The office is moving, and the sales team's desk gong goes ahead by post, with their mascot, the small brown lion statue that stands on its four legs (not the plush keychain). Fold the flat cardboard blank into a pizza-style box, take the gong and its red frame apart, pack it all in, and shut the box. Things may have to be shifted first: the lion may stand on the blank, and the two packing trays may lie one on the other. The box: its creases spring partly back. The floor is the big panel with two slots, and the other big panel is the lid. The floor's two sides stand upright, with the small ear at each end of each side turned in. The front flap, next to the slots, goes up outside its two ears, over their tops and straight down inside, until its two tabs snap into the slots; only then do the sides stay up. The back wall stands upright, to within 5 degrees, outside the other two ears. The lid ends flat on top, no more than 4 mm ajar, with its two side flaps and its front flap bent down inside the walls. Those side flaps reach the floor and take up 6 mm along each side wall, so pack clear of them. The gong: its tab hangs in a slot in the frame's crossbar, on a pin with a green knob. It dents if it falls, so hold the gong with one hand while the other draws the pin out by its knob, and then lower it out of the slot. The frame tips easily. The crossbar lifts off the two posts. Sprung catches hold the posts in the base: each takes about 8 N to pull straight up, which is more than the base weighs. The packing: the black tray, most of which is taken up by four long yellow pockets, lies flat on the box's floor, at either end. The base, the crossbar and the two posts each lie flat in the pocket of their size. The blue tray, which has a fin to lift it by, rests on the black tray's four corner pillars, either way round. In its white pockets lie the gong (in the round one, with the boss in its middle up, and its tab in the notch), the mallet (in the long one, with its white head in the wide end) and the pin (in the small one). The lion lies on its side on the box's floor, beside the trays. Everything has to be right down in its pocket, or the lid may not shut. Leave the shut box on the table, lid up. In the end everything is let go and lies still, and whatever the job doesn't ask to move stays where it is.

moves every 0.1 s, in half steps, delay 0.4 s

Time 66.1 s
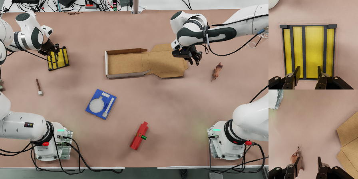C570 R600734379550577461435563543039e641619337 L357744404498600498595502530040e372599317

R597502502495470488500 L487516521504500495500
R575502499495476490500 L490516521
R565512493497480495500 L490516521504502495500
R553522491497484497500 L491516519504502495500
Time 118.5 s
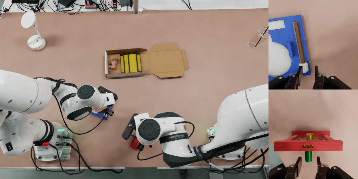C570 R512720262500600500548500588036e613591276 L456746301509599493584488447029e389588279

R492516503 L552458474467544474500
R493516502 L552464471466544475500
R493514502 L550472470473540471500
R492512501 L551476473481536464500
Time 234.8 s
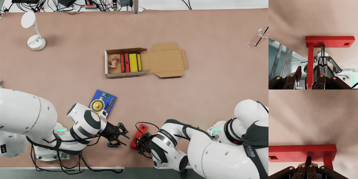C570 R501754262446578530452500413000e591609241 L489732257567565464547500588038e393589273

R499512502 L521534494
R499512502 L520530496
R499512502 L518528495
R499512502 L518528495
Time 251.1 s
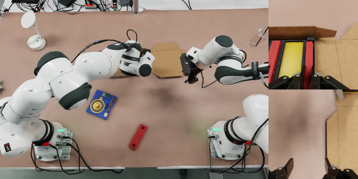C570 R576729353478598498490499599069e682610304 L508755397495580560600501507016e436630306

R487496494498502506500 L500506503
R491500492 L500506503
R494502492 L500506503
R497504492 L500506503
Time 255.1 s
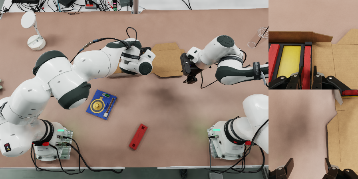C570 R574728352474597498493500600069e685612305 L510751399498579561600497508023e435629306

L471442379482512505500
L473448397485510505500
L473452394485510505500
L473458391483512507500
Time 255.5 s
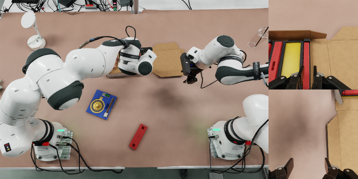C570 R574728352474597498493500600069e685612305 L511744391500582558600497504023e431621304

L475464380482514505500
L476466397485512505500
L476466394485512505500
L476466391483512504500
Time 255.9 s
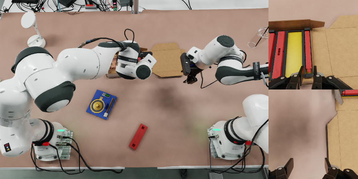C570 R574728352474597498493500600069e685612305 L510741379502585553600498499023e427615301

L476468381483514504500
L476466400486512504500
L476468397486514504500
L476468394485514505500
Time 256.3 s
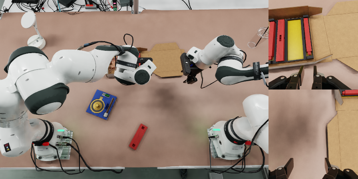C570 R574728352474597498493500600069e685612305 L510742367504588548600499494023e425611298

L475472383483516504500
L475470401486514504500
L475470398486514504500
L475468395486514507500
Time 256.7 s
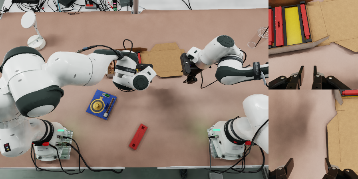C570 R574728352474597498493500600069e685612305 L510742355505591542599499490023e423608296

L475470385485516505500
L475468404488514505500
L474468403488514505500
L473470400488514505500
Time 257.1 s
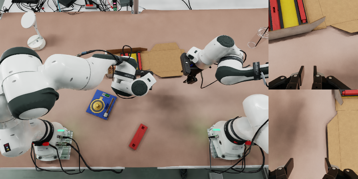C570 R574728352474597498493500600069e685612305 L510744342507593536599499485023e421606294

L473470388486516507500
L474470405489514506500
L472470404489516506500
L471470403489516506500
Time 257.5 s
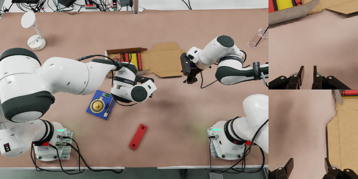C570 R574728352474597498493500600069e685612305 L510745330507595530598499480023e420605292

L469470393486516507500
L470468410489514506500
L470468407489516506500
L471470406489516506500
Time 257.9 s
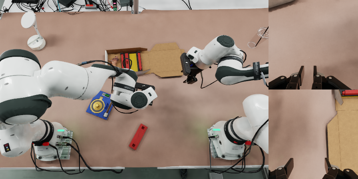C570 R574728352474597498493500600069e685612305 L510746317507597524597499475023e419604290

L469472396488518508500
L470470413491514508500
L469470411491516508500
L467472410492516509500
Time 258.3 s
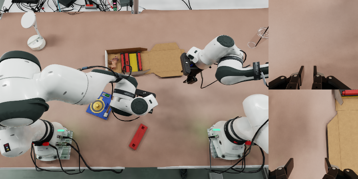C570 R574728352474597498493500600069e685612305 L510747305507598517596498471023e419603289

L466474399491518511500
L466474414492516509500
L466476417492516509500
L468478427492514509500
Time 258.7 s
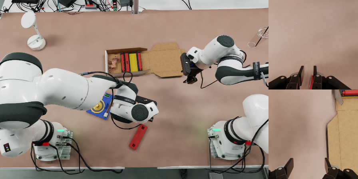C570 R574728352474597498493500600069e685612305 L510747292506599511594498466023e419603287

L467480431494514510500
L470480437495514509500
L471482442495512509500
L473482455496510507500
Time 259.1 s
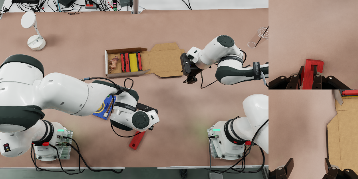C570 R574728352474597498493500600069e685612305 L509747280505600506592498461023e420603286

L475482462496510507500
L476482466498510506500
L476482466498510506500
L475482465496510507500
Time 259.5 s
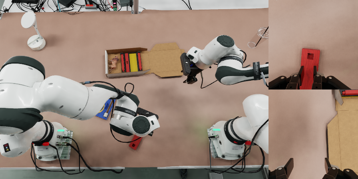C570 R574728352474597498492500600069e685612305 L508747273504600503591498459023e420603285

L476484463496510507500
L476484463496510507500
L478482470499510507500
L479482476499510507500
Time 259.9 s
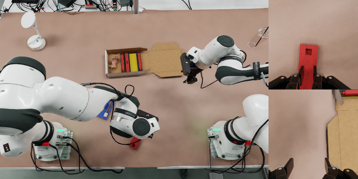C570 R574728352474597498492500600069e685612305 L508748270503600501591498458023e420603284

L479480482500508506500
L482480484500508506500
L482480484500508506500
L482480484500508506500
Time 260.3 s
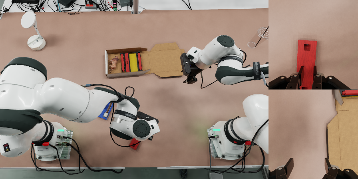C570 R574728352474597498492500600069e685612305 L507748267502600500590498457023e421603284

L483478486499506504500
L488478492
L492480501
L492486506
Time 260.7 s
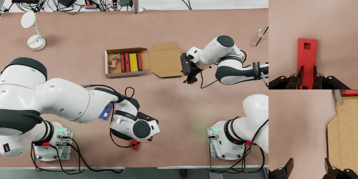C570 R574728352474597498492500600069e685612305 L507748267501600500589499455023e420603284

L492492506
L492500503
L493504502
L496506502
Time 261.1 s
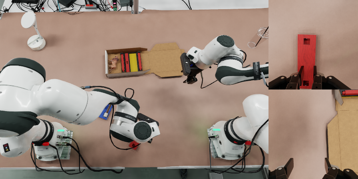C570 R574728352474597498492500600069e685612305 L506746265500600499588500453023e419602283

L500504500
L503502503
L506502502
L506502502
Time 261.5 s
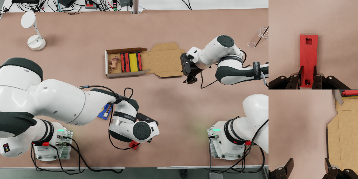C570 R574728352474597498492500600069e685612305 L505745265499600500588500453023e418601283

L504502501
L504502501
hold
hold
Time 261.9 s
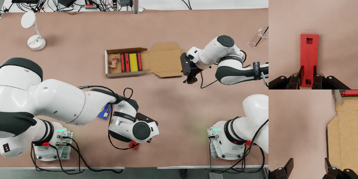C570 R574728352474597498492500600069e685613305 L505745265499600500588500453023e418601283

L496518499500504500540
L493532499500506500540
L492542501502508501540
L494550500502508501534
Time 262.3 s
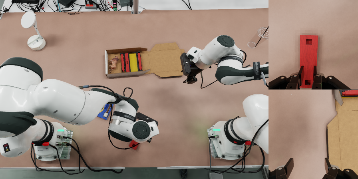C570 R574728352474597498492500600069e685613305 L505745265500600499589500454023e418601283

L500550500503506500522
L506548500503506500510
L507544498
L508538499
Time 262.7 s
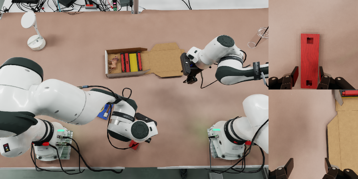C570 R574728352474597498492500600069e685613305 L503747265500600499588500453054e419602283

L511534499
L511532499
L513530501
L514532499
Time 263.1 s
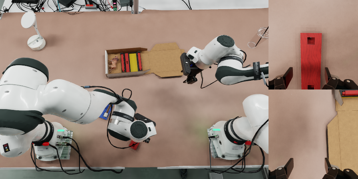C570 R574728352474597498492500600069e685613305 L502753265499600498587499451070e422604284

L514526499
L515522498
L515516498
L517514499
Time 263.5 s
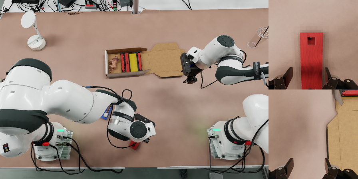C570 R574728352474597498492500600069e685613305 L502756265499600498587499450070e423605284

L517512499
L517512499
L513512498
L510510498
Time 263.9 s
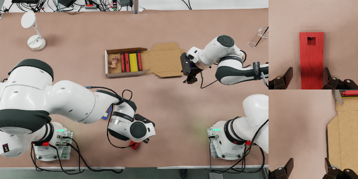C570 R574728352474597498492500600069e685613305 L502757265499600498586499450070e424606285

L503506500
L500502503
L499498504
L497496503
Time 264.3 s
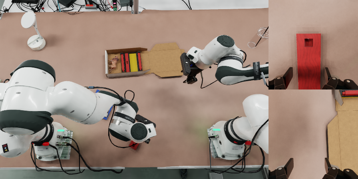C570 R574728352474597498492500600069e685613305 L503758265500600499587500450070e425607284

L496494502
L496494502
L496494502
L496494502
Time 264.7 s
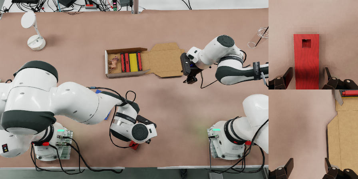C570 R574728352474597498492500600069e685613305 L504759265500600499587500450070e427608284

L497494500
L497494500
L497494500500500500460
L497494500500500500460
L497494500500500500460
L497496500500500500460
L498498499498500499460
L500496497498500499460
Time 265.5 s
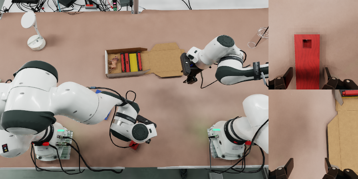C570 R574728352474597498492501600069e685613305 L504759265500600500587500450062e427608284

L500496497498500499460
hold
hold
hold
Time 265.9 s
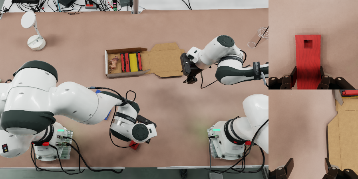C570 R574728352474597497492501600069e685613305 L504759266499600500587501450049e426608284

hold
hold
hold
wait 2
L500490500
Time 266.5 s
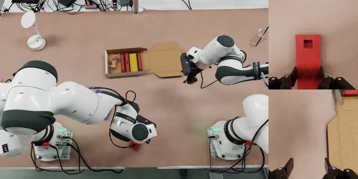C570 R574728352474597497492501600069e685613305 L503759265499600500587501450049e426608284

L500482500
L500470500
L499462502
L496450507
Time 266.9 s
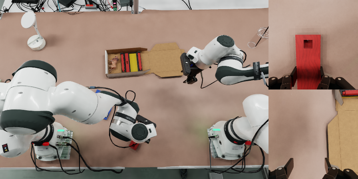C570 R574728352474597497492501600069e685613305 L504759265500600500587500450049e426608284

L494442513500498503490
L490450542500496503490
L488460569500492503490
L486476570499492504490
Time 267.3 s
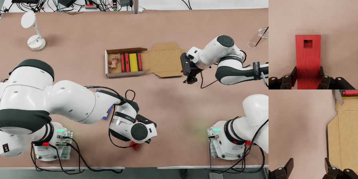C570 R574728352474597497492501600069e685613305 L505755265501600500587499450049e424606285

L487484579499492504490
L490488581499490504490
L492488586499490504490
L495488567497492503490
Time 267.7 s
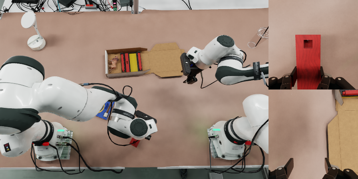C570 R574728352474597497492501600069e685613305 L504748271502600501588499453049e419602285

L495486573497492503490
L494484577497492503490
L493484587499490504490
L496486571499492504490
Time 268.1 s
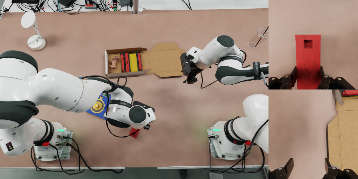C570 R574728352474597497492501600069e685613305 L503746284502600501591499458049e416601288

L498484575499492504490
L502484576497492503490
L504482586497490503490
L506486572497492503490
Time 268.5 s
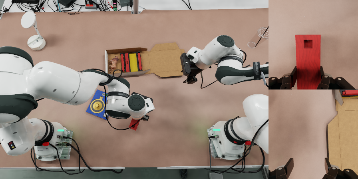C570 R574728352474597497492501600069e685613305 L502745295501600501593499463049e413600291

L505486579497492503490
L507486580497492503490
L505484589497490503490
L508486573497492503490
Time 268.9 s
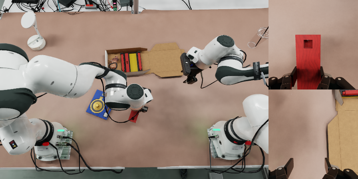C570 R574728352474597497492501600069e685613305 L500743306501600501595499468049e411599293

L507488578497492503490
L507488580496492502490
L507488589495490503490
L508492573495492503490
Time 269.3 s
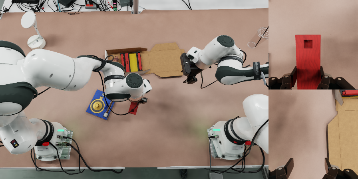C570 R574728352474597497492501600069e685613305 L499741318501600502596499473049e410600296

L509494577495492503490
L512498580495492503490
L513500588495490503490
L515506574495492503490
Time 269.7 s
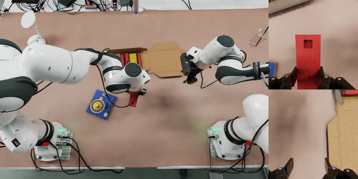C570 R574728352474597497492501600069e685613305 L498738330501600502598499479049e409600298

L515512580493492502490
L516516585493492502490
L515518595493490502490
L515520580493492502490
